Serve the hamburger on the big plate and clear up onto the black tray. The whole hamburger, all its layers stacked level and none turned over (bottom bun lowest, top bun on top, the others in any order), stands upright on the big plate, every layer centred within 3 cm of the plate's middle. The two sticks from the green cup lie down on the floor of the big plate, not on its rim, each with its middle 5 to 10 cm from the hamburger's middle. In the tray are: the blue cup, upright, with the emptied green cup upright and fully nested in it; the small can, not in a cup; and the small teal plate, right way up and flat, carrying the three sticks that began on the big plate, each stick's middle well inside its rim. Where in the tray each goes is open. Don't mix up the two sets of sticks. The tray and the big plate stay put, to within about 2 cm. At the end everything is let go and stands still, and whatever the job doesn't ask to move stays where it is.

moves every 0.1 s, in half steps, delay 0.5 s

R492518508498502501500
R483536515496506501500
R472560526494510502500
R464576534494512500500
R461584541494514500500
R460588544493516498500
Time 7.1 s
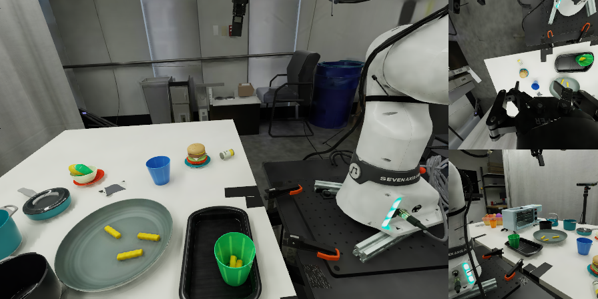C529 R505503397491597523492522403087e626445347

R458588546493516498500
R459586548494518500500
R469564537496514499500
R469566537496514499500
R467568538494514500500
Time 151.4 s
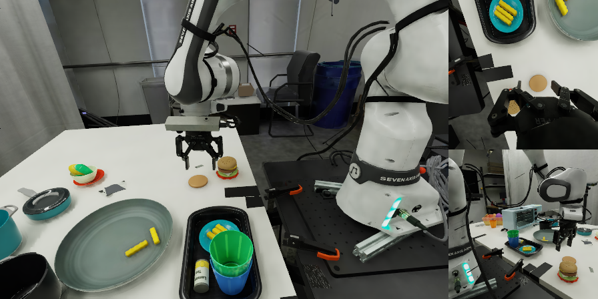C529 R477596393499599489401500512078e542443360

R477534516510500499500
R479532514510500499500
R479526514508500500500
R480520511
R480516511
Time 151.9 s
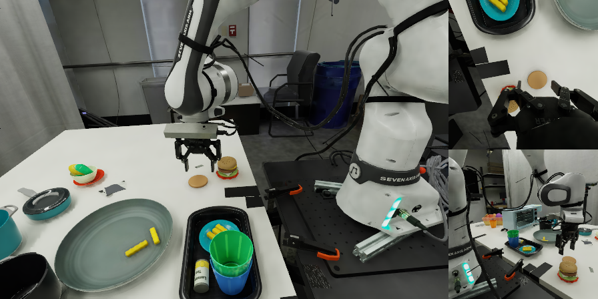C529 R476600397500600496401501512078e537446359

R482514509
R482514509
R486514508
R489512505
R494508502
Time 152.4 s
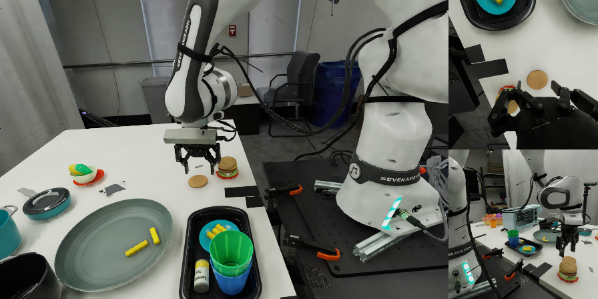C529 R475603397501600499401501512078e534448359

hold
hold
R499496498
R501494498
R501494498
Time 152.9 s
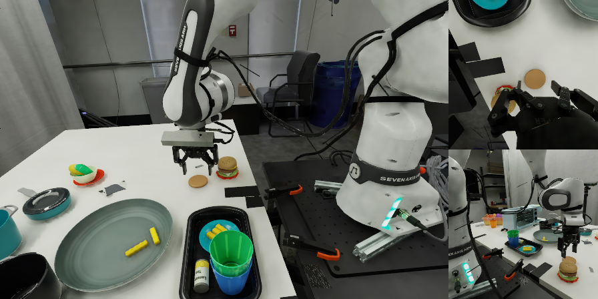C529 R473605399500600501401500512078e532449358

R501496498
R501496498
R501496498
R501496498
R501496498
R501506498
R503516497
R503520497
R504526499
R504530501
R502532501
R502534501
R501536502
R499534502
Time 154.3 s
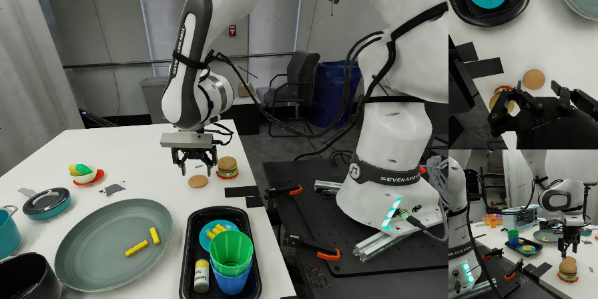C529 R472605398500600501401500512078e531450358

R497528503
R497522503
R495518503
R493516504
R495514505
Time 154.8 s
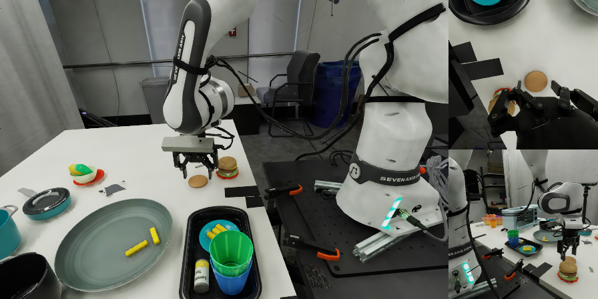C529 R473608398501600501401501513078e530452359

R497510505
R499506502
hold
R499498498500500500477
R499498498500500500477
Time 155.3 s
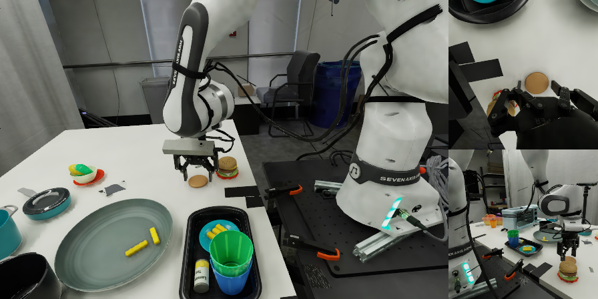C529 R473610398500600501401500513078e528453360

R499496498500500500479
R501498498500500500489
R501498498500500500491
R502498499500500500491
R502498499500500500491
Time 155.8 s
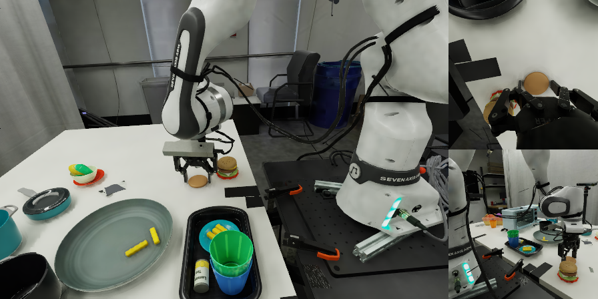C529 R473612399500600501401500512071e527454360

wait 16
R502478499
R502458499
R493422487499498498490
R486394471499494498490
R471408446497494497490
R462434425
R460464418499496496490
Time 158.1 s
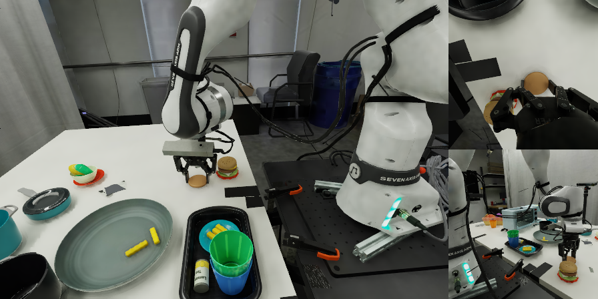C529 R473611399500600501401500512064e528453360

R474488443
R470500448502498493490
R461504448502500493490
R447504440502498493490
R452506453503500495490
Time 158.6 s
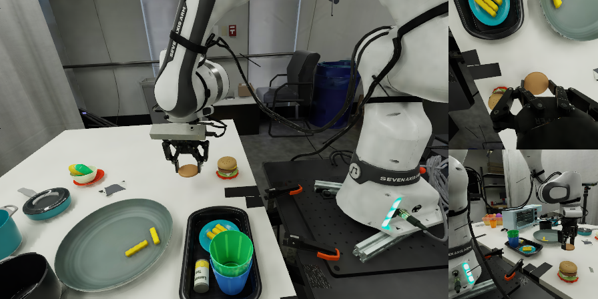C529 R466596392498600500400498508064e536446356

R447510448503498495490
R446516446502498493490
R440516437502498493490
R448516452502498493490
R445518448504498493490
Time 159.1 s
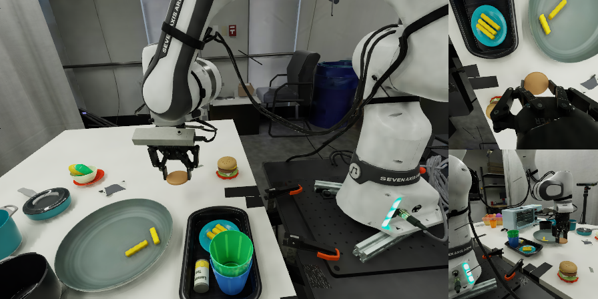C529 R460594379498600499400498505064e537446351

R442518445504498493490
R435516434504498493490
R447516448505500495490
R444518446505498495490
R443518443505498495490
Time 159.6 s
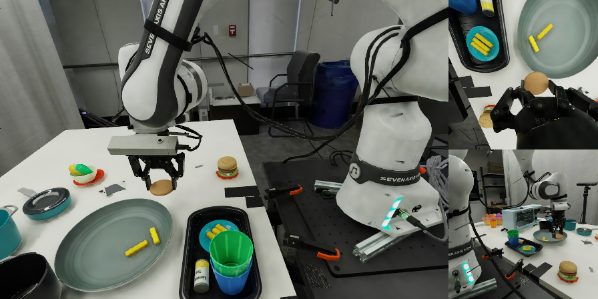C529 R452594368498600499400498503064e535447347

R437518434504498493490
R447518450504498493490
R447532448504498493490
R448546452505498495490
R448554452505498495490
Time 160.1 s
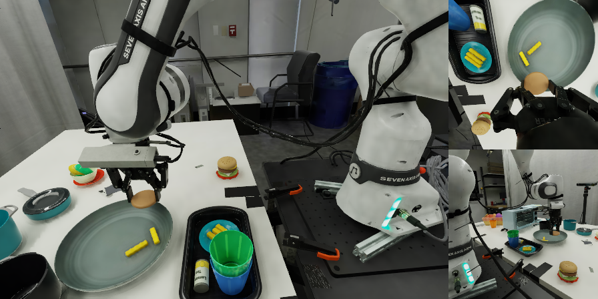C529 R444594356498600499400498500064e532450343

R454552460505498495490
R464556472505498495490
R473556484505500495490
R480554493503500495490
R482550494
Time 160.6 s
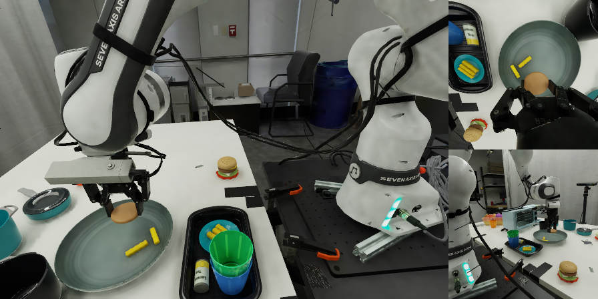C529 R436595345498600498400498497064e528454339

R482546494
R482538494
R481536497
R481536497
R481538497
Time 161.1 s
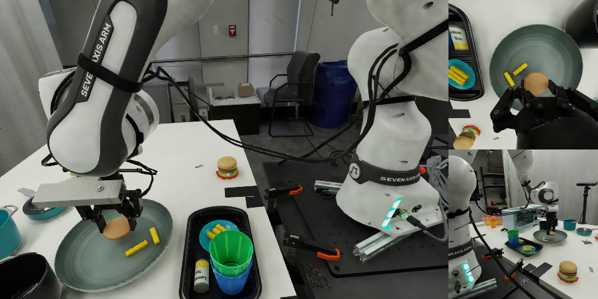C529 R433602341499600500400499495064e523460337

R482538496
R482534496
R482528496
R482522496
R482520494
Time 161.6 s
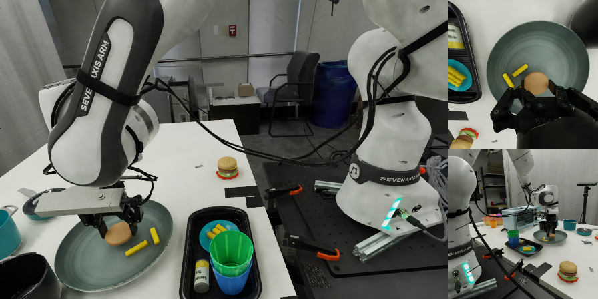C529 R433605341500600500400500494064e521462336

R484520494
R486518495
R491516498
R494510500
R498502499502502499514
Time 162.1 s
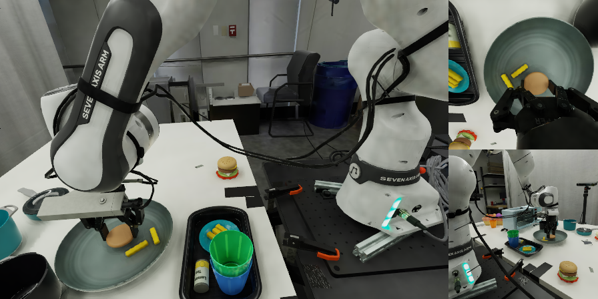C529 R433608341500600501400500494064e519464336

R499496498500500500512
R502496499500500500512
R504498501
R504498501
R504498501
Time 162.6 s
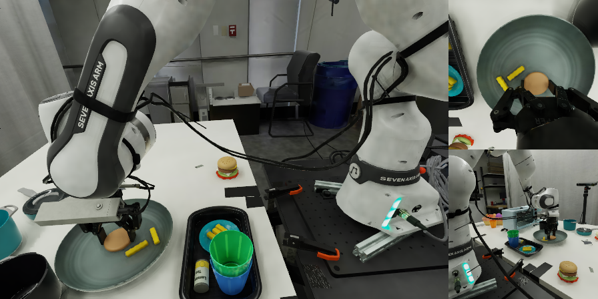C529 R431610341500600500400500495064e517467336

R504498501
R504498501
R504498501
R504498501
R504498501
R504498501
R504498501
R504498501
R504496501
R502496499
R502496499
R502496499
R502496499
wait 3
